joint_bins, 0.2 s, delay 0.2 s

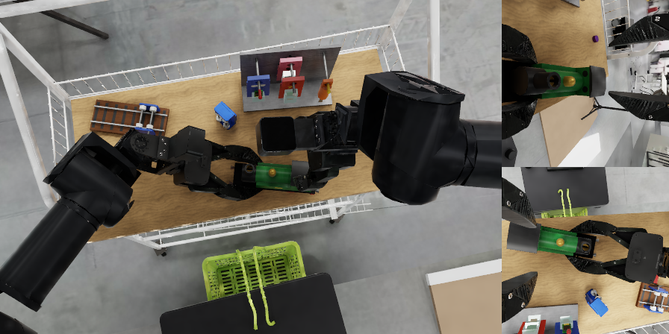R joints -79 -58 77 -133 -45 77 35, 385 -149 173, 12 26 -96, 99 -14 9, 62. L joints -49 26 -69 -74 25 3 -62, 389 -89 80, -28 -82 -50, -95 32 1, 48. Camera 205 -27 979, 23 -6 -97, -24 -97 0

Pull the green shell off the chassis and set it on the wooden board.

140 131 113 132 111 136 112 169 128 128 128 128 128 128 128 14
